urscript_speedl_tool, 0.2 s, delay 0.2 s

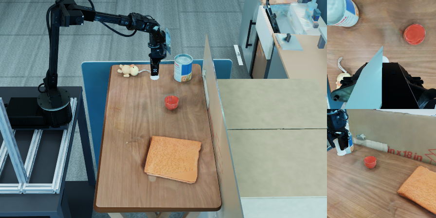R -20 800 1092, 2 100 0, 4 0 -100, 28. Camera 902, 1 67 75, 100 -1 0

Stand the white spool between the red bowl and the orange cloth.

speedl(in_tool([0.049, 0.141, 0.004, 0.00, 0.00, 0.00]), a=5)
rq_move(179)
